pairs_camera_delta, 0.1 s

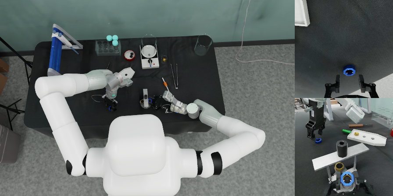R 19 16 1240, -89 -22 41, 36 -88 32, 27. L -218 50 1248, -19 51 84, 72 66 -23, 40. Camera 1229, 0 -34 -94

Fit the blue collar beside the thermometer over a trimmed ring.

R: position x=-2 y=-1 z=+1 rotation rx=-1.6 ry=+2.9 rz=-1.1 grip=-11 | L: position x=-3 y=+2 z=-5 rotation rx=+8.7 ry=+8.2 rz=-3.0 grip=+1
